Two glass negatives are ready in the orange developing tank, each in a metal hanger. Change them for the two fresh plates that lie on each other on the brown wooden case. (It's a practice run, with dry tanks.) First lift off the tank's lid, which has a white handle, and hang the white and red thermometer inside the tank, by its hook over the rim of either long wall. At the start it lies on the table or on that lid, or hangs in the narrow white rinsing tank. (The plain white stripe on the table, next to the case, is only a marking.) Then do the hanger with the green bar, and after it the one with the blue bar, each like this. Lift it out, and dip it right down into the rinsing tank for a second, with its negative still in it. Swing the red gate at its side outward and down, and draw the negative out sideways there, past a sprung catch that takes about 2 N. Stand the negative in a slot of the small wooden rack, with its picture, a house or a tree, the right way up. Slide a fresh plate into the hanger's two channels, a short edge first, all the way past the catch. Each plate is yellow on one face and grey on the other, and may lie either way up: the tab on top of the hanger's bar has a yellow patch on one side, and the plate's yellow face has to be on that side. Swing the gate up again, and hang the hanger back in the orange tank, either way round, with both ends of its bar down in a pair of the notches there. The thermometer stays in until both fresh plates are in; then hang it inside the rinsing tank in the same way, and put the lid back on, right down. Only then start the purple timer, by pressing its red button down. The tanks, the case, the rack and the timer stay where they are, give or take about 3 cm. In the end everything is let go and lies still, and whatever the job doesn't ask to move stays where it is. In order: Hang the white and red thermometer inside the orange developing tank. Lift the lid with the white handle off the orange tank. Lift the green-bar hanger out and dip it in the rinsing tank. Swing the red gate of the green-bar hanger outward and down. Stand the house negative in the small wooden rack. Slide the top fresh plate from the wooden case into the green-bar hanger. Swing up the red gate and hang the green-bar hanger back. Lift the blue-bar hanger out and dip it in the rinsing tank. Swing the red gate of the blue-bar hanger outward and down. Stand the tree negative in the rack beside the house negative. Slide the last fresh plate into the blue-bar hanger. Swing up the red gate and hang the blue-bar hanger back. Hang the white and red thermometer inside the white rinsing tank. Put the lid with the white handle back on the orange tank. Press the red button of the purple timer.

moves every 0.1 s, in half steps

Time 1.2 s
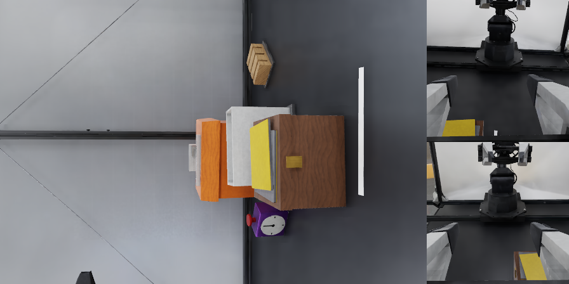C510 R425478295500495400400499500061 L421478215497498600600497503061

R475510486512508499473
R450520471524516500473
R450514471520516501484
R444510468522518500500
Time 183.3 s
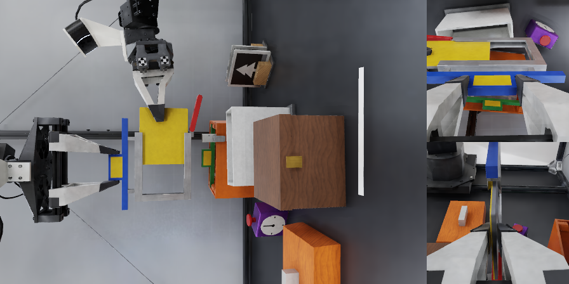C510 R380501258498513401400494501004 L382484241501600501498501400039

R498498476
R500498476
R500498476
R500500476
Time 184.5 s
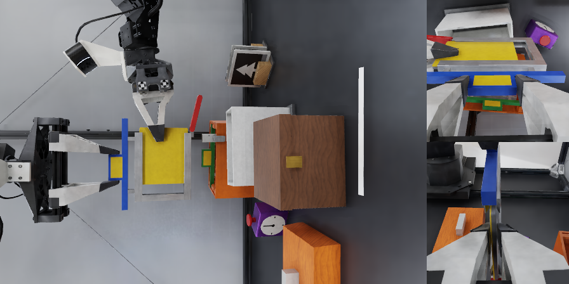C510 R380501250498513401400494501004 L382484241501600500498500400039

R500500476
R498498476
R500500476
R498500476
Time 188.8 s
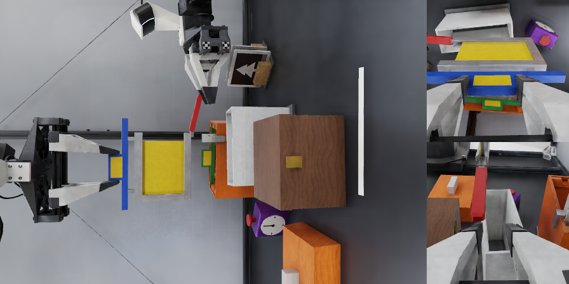C510 R376520266496508400400493503020 L382484241501600501498501400039

R504412502
R505416488
R506420470
R505444462
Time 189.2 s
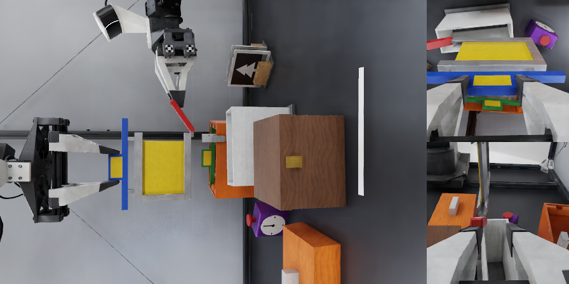C510 R376507264496508400400492503020 L382484241501600501498501400039

R506464468
R500478474
R498480478
R501484480
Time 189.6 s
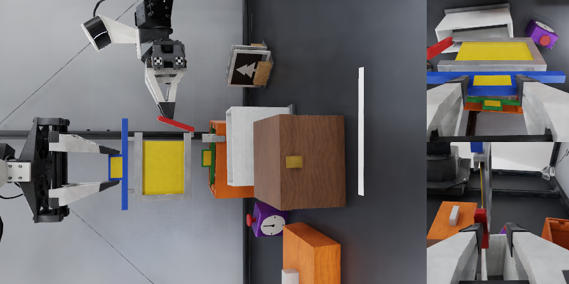C510 R377504259497508400400491502020 L382484241501600501498501400039

R499488482
R499490482
R499492482
R499496488
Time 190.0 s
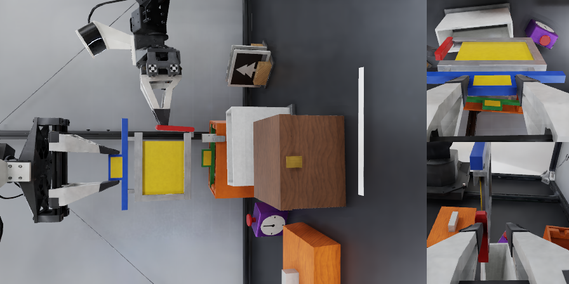C510 R377502257497507400400491503020 L382484241501600501498501400039

R497500492
R498502496
R498502496
R498500496
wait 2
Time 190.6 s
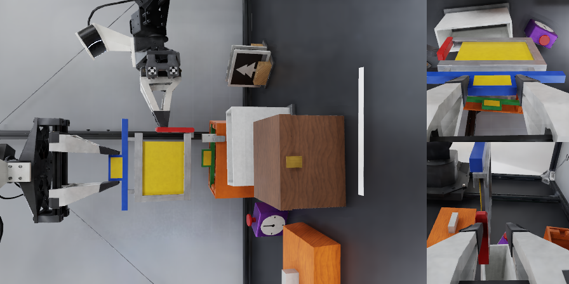C510 R377502256497507400400491503020 L382484241501600500499500400039

hold
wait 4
R502498530
R502498560
R499496578
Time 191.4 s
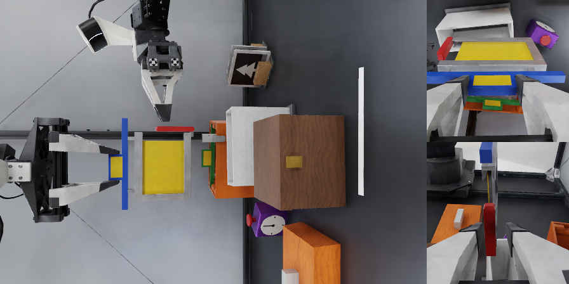C510 R378503259498508400400492501020 L382484241501600501499501400039

R490494591 L474500498500504504490
R495494595 L446500498501506510490
R498494588 L432502497501506512490
R498496590 L416508496499504512490
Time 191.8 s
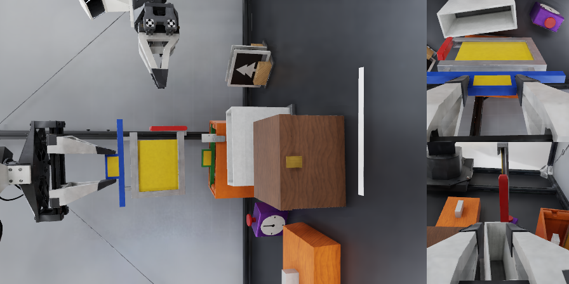C510 R377501274498507400400492502020 L376482241496600504494503400039

R500500592 L412516496497506512490
R500500588 L418518498497506512490
R500502588 L418518498497504512490
R502502590 L416518498497506514490
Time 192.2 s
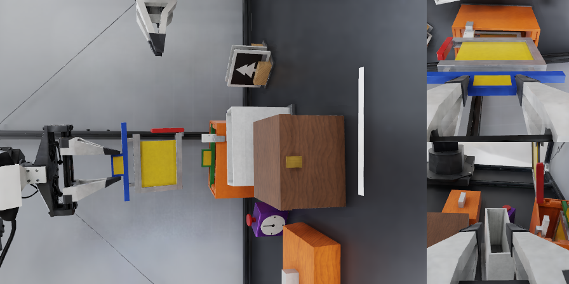C510 R377500288498507400400491502020 L363483240488599505488503401039

R502504588 L418518498499506512490
R502504558 L440532496496502502490
R504508530 L460548497495498492490
R507508512 L476554500495500486490
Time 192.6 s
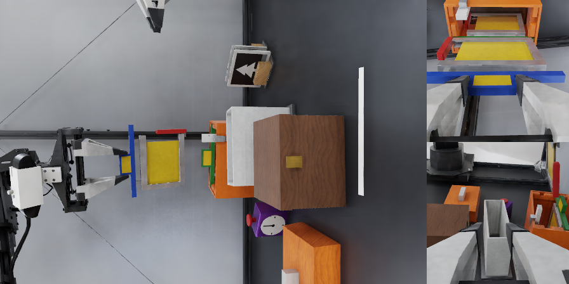C510 R376500296497507400400490502020 L355485240487599506486504401039

R507508510 L480552499495500486490
R505508508 L484552497493500488490
R505506508 L488542497493498492490
R500504506 L488538495493498492490
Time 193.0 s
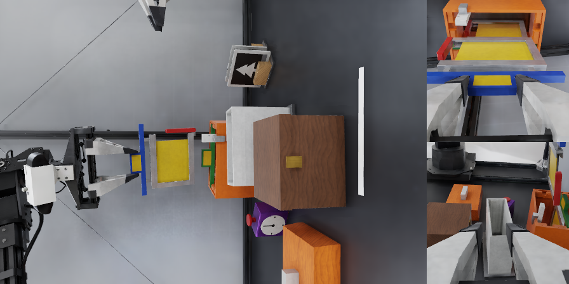C510 R377500297497507400400491502020 L353490240492599506486505401039

R498504506 L488538495493500492490
L486542495491498491490
L483540493491498491490
L486538495493498490490
